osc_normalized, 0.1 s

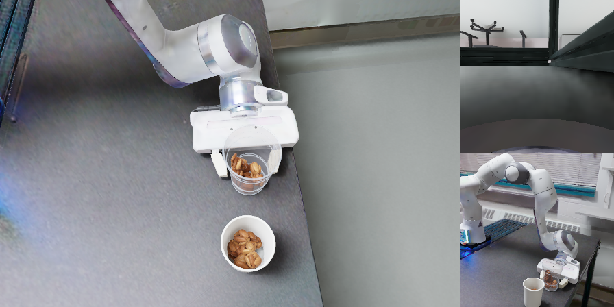R 593 -139 21, -1 -97 -25, 100 0 -1, 79. Camera 540 -390 580, 4 45 -89, 100 -8 0

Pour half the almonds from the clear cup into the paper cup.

[-0.004, 0.081, 0.028, 0.000, 0.000, 0.000, -1.00]
